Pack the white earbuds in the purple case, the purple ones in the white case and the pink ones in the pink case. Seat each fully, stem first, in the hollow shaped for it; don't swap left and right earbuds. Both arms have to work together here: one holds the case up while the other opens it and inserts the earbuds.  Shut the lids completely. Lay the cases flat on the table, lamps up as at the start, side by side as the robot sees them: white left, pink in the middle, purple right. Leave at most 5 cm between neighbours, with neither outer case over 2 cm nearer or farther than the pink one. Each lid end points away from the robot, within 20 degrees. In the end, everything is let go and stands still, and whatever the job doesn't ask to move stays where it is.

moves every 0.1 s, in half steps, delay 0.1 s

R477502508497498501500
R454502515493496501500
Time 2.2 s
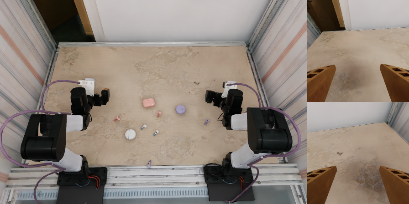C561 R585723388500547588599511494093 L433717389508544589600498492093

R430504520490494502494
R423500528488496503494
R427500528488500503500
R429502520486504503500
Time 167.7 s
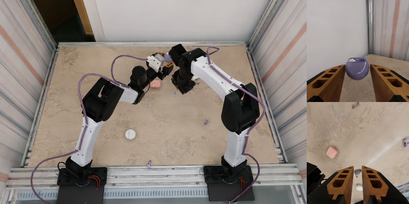C561 R534706380496599515561514422015 L522693417569487571572507431049

R596408539530502485500 L567556481497476512490
R585414536528502486500 L555556484495480511490
R588414533526502485500 L557558474495482511490
R590414530527502483500 L556558472495480511490
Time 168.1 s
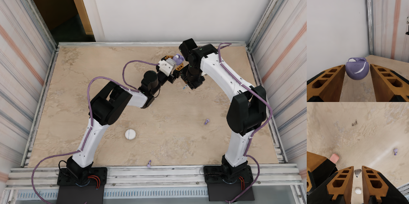C561 R545700383501598520561515422015 L534694412565486575576510436049

R603408529529504482500 L562560466495478511490
R589412525529504484500 L549558471495480511490
R589410521528502481500 L553560462494482513490
R592412518526502481500 L550560460494480513490
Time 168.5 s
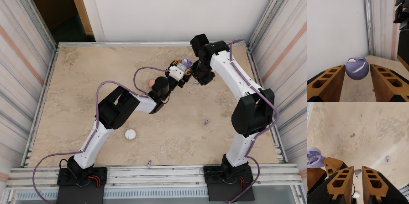C561 R555695385505597525561516422015 L543694406560485578580513441049

R604408516527504479500 L554560456494478513490
R591412515526504481500 L542562463494480513490
R587410509526504481500 L546560454496484514490
R585412506525504478500 L546558452499482513490
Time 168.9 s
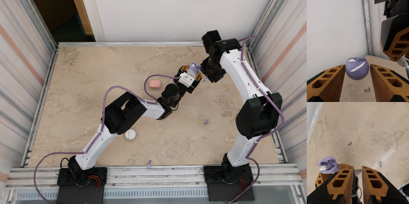C561 R566690386511596528561516422015 L551695399556485582583515446049

R594410503523506477500 L554554445500482511490
R579418503524504480500 L539552460500486511490
R568420503523504482500 L545540456506490507490
R561426500521504481500 L548528460512492503490
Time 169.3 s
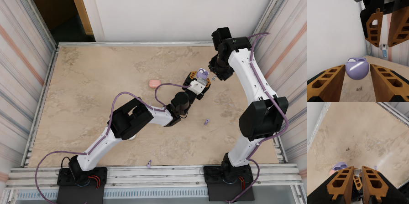C561 R573686386515594530560515422015 L558695392553483583585517450049

R561430500520504483500 L548522464513492499490
R553434503520504484500 L545514461518496494490
R541436505521504487500 L543508455520498493490
R534438506520504489500 L537508459518500493490
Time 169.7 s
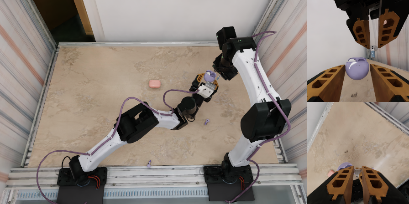C561 R577685385518594530561513422015 L567691387551473582586519453049

R532440507520504489500 L528512464516500494490
R532440507520504489500 L523516466513500495490
R531440509522506490500 L520518469511500496490
R528446510522506490500 L515522470507502499490
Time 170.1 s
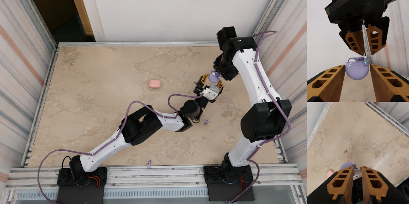C561 R578685384518594529562512422015 L569689386548466581588520456049

R526452511524506491500 L513524471
R526454511524506491500 L512526472
R526460511522506490500 L513526475
R522466514522506490500 L513530475
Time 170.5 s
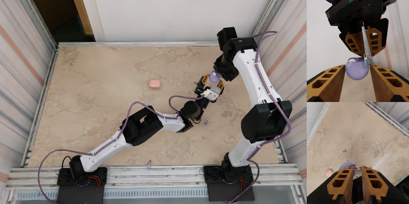C561 R578684383518594528562511422015 L569689385548464580588520456049

R523468517522506490500 L511530479
R523470518524506491500 L510526481
R521468522526506489500 L509524484
R520466524528506490500 L508522486
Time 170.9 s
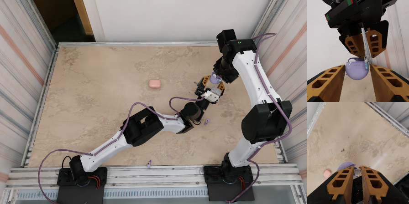C561 R578687381519594527562510422015 L570690384548464580587521456049

R518462525525506491500 L509520484
R518460525525506491500 L509518484
R518458525525506491500 L507516483
R518458525525506493500 L506516485
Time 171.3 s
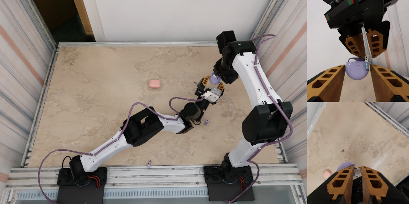C561 R578687381520594527562510422015 L570690384548464580587521456049

R518458523525506493500 L509516484
R518458525525506493500 L509516484
R518458525525506493500 L509516484
R518458525525506493500 L509516484
R518458523525506493500 L509516484
R518458523525506493500 L508516486
R518462523523506492500 L508516486
R518464525523506492500 L507512490
R516468524520506493500 L502504496
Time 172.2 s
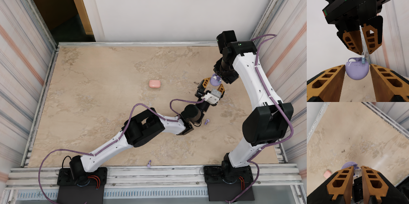C561 R578686381520594529562511422015 L570692383549464580587520456049

R516468524520506493500 L500500500
R516468524520506493500
R516468524520506493500
R516468524520506493500
R516468524520506493500
R516468524520506493500
R512474518515504496500
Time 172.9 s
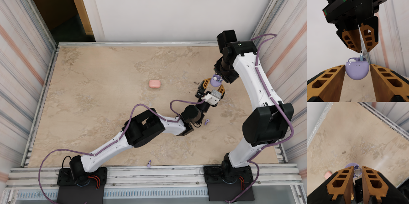C561 R579684384523591534561514422015 L571692382549463579587519455049

R507484503507502499500 L499504506
R503490497 L499504508
R503492493 L499504508
R501494492 L499504508
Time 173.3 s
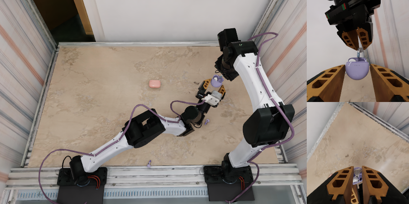C561 R580683386524590537561516422015 L571692381549463579587519455049

R502494490 L499506508
R502496490 L499506508
R502496490 L499506508
R502496490496504500500 L499506508
R503498488496508500500 L499504506
R504498486493512501500 L500506504
R504498486491514501500 L501506503
R504500485489514500500 L501506503
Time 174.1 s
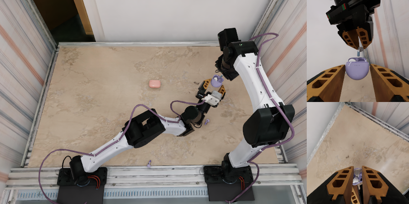C561 R581681386526589539557519420015 L571692381549463579587519455049

R503508482486514498500 L501506503
R502518479479514498500 L501504503
R501522478477514497500 L501504503
R502522479477514497500 L501504503
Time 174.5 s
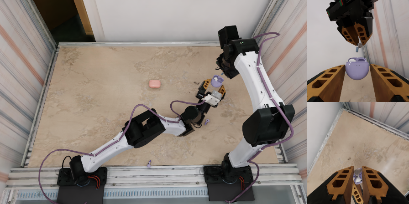C561 R581680386528588539552520417015 L571692381549463579587519455049

R503520477479512498500 L500506504
R501520477479512498500 L500504504
R501522477479512498500 L500506504
R498528475479508498500 L500506504
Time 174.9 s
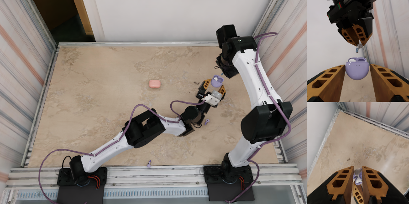C561 R581680386531589535546518413015 L571691381549463579587520455049

R496532474479504498500 L500506504
R495530476481502498500 L500506504
R498532475481502498500 L500506504
R498536475479500498500 L500506504
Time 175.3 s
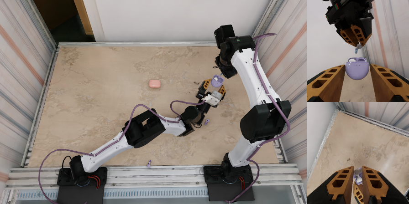C561 R580680386531589534545518412015 L571692381549463579587520455049

R498534475479500498500 L500504504
R499530476481500498500 L498504504
R499528476481500498500
R501528477481500498500
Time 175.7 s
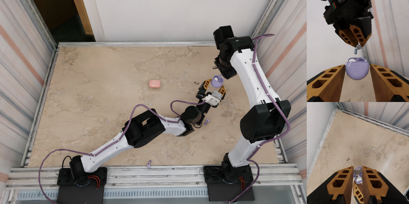C561 R580681385531589533544517412015 L571692381550464579587520454049

R501526477481500498500
R501528477481500498500
R501526477481500498500
R501526478481500498500
R501528477481500498500
R501526478481500498500
R501526478481500498500
R501526478481500498500
R501526478481500498500
R501526478481500498500
R500526480483500499500
R500524480484500497500
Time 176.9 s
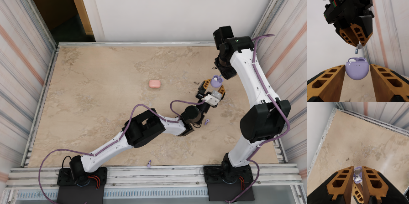C561 R580682385531589533544517412015 L571693382550464579587521455049

R500524480484500497500
R500524480484500497500
R502524481484500497500
R502524481484500497500
R502524481484500497500
R502524481484500497500
R502524481484500497500
R501522483486498498500
R502516486487498499500
R500508489494498499500
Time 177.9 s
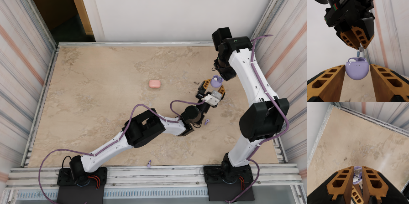C561 R580684384532590528544512411015 L571693382550464579587521455049

R501504494
R500502496
hold
hold
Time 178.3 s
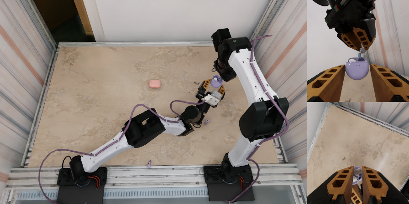C561 R580685383532591527544511411015 L571693382550464579587521455049

hold
R498504495497502501500
R497510492495504502500
R497514492495504502500
R495516491496504500500
R494516493
R493512495
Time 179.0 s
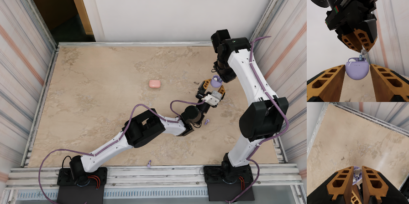C561 R580686382533591525543509410015 L571693382550464579587521455049

R496508498
R497508501
R497504501
R498502504
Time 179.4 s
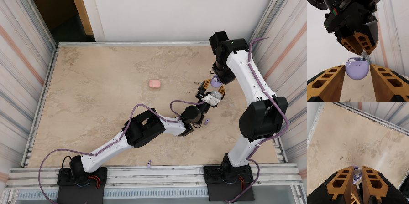C561 R579687381533592523543507410015 L571693382550464579587521455049

R498502504
R498502504
R498502504
R497500503 L500496500
R497500503 L500496500
R497500503 L500496500
R498500504 L500494500
R498500504 L500496500
R498500504 L500496500
R498500504 L500496500
R498500504 L500496500
R498500504 L500496500
R498498504 L500494500
R498498504 L500496500
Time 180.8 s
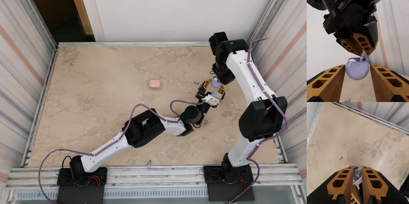C561 R579688381533591523542507410015 L571693382550465579587521454049

R498498504 L500496500
R498498504 L500496500
R498498504 L500496500
R498498504 L500496500
R498496504 L500496500
R498498504 L500496500
R498498504 L500496500
R498498504 L500496500
L500496500
R497498501 L500496500
R496498500 L500496500
R494498499498500499500
R494498499
R493496501
R493496501497500497500
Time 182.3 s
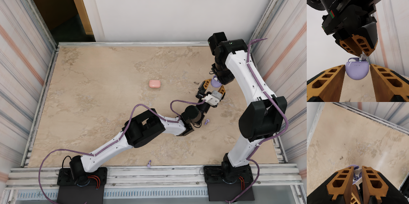C561 R579688381533591523542508410015 L571693382550464579587521455049

R491498501
R492498499
R493498497
R493498497
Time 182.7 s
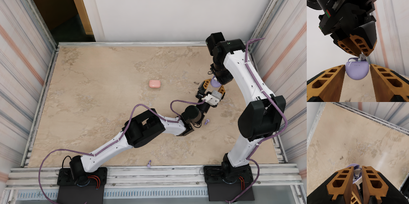C561 R577688381535591524543507410015 L571693382549465579587521455049

R495498496
R495500496
R495502496
R495502496
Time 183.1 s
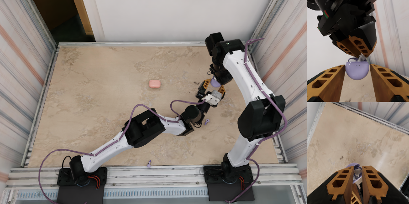C561 R577688381535591524542507410015 L571692382549465579587520455049

R495504496
R495506496
R495508496
R495510496
R493512495
R495512496
R494510498
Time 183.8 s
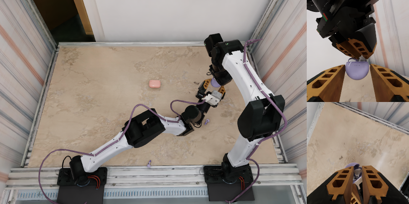C561 R577689381535591523542506410015 L571692382550464579587521455049

R494510498
R494510498
R493510497
R493510497
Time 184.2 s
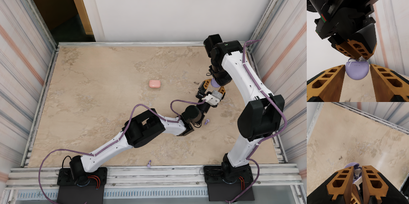C561 R577690381536590523542506409015 L571693382550465579587521455049

R493508497 L499496497
R494506498 L497496497
R494504498 L496494498
R494504498 L496496498
R494504498 L497494497
R494504498 L497494497
R494504498 L496496498
R494504498 L497494497
R494504498 L497494497
R494504498 L496494498
R494504498 L496494498
R494502498 L497494497
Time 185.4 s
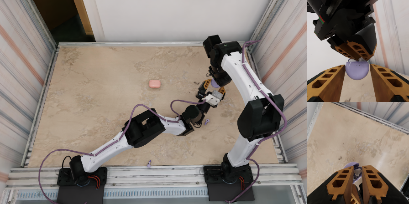C561 R577691381536590522542506409015 L572693382550466579586522455049

R494502498 L497494497
R494502498 L497492497
R494502498 L497492497
R494502498 L497492497
R494502498 L496492498
R494500498 L497492497
R494500498 L497492497
R494500498 L496492498
R494500498 L497492497
R494500498 L497492497
R496500498 L497492497
L496492498
R496500498499498502505 L497492497
R496500498499498502505 L497492497
L497492497
L498492495
L498492495
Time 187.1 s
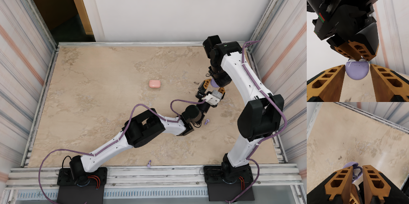C561 R577691380536591522542506409019 L571694382550466580587522455049

L497492497
L497492497
L497492497
L498492495
L497494497
L499494497
L499494497
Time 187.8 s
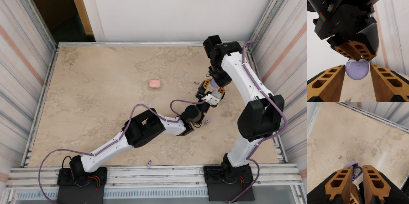C561 R577691380535591523542506410019 L571693382550466580587521455049

L499494497
R498494499 L499494497
R498488499 L499494497
R498482499 L499494497
R496476498 L499494497
R500466500 L501496498
R503458503
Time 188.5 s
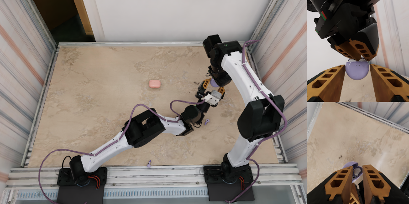C561 R576689380535591523543506410019 L571692382549464579587520455049

R508452506 L504506500
R516450509 L507514503497500507490
R522456505497504492500 L510524507493498510490
R525460502493506491500 L511528509492498514490
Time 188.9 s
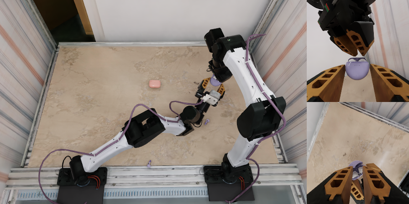C561 R574682381530592526544510411019 L570689381548458577588516455049

R551472498493514491500 L509540525483496514490
R573484497493520491500 L503550543476494516490
R583494494493524491500 L495566563464490519490
R573494497495522491500 L485580585454486522490
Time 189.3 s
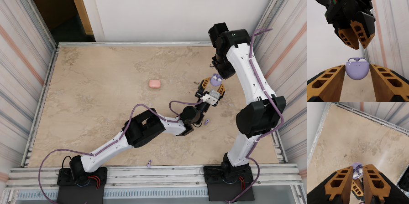C561 R579679382532592523539509408019 L570690382549460578587514453049

R550494500495514491500 L479572585456484521490
R535494500498510490500 L465570592453478519490
R528494501498508490500 L454564591452474516490
R526494500498506490500 L459556576456476516490
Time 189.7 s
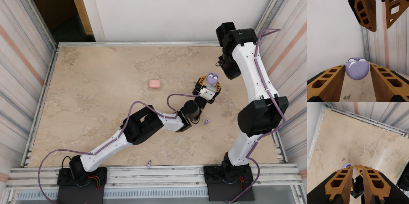C561 R582679381533592521536508407019 L568698391547475585588510454049

R526494500498506490500 L448560576454472515490
R526494500498506490500 L437566577452468516490
R526494500498508490500 L440562568458470517490
R526494500498508490500 L427562569456468516490
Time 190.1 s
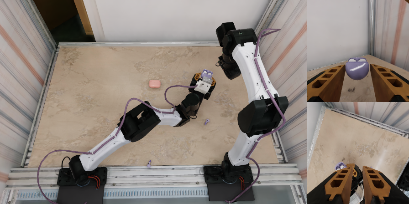C561 R582679381533592520536508407019 L563704400541490591591503459049

R525492502499506491500 L417564567457464514490
R523492501499506491500 L423558558461466514490
R523492501499506491500 L412558554461462514490
R523492501499506491500 L402560552459460515490
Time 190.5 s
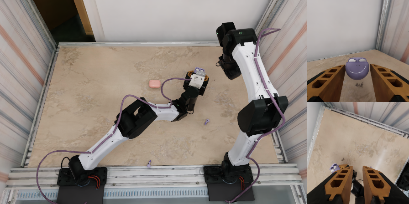C561 R583679381533592520536507407019 L556709407532503595595498468049

R523492503499506491500 L409550544463464515490
R523492503499506491500 L397546543463460515490
R521492502501506492500 L390546538465458516490
R520494500499506491500 L393546531467460516490
